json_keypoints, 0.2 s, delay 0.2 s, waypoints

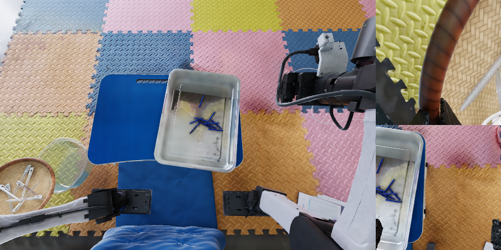R 275 -268 318, 46 3 -89, 2 -100 -2, 94. L -80 691 -35, 25 -2 -97, 90 -35 24, 10. Camera 42 1 736, 32 0 -95, 2 -100 0
{"right": {"points": [220.0, -271.5, 425.0, 273.9, -211.0, 319.7, 275.8, -324.9, 316.9]}, "left": {"points": [-109.6, 693.5, 80.9, -66.5, 685.6, -31.8, -93.3, 696.1, -38.9]}}

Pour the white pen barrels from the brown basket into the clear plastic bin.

{"left": {"points": [-108.0, 692.8, 82.4, -66.9, 684.9, -30.5, -84.8, 691.9, -35.8]}}
